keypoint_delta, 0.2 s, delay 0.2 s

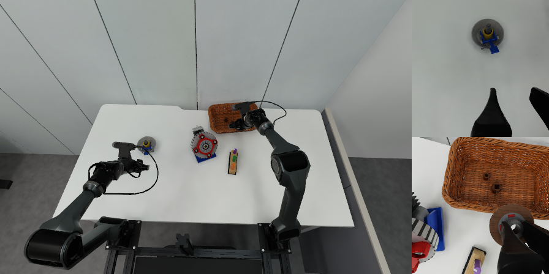R 191 858 604, -10 88 46, 96 -3 27, 22. L -292 840 380, 5 87 50, 99 0 -10, 49. Camera 1014, 1 85 52, 100 -2 0

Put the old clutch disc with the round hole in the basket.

R533542596531493520490496502 L500500500505500500496499501
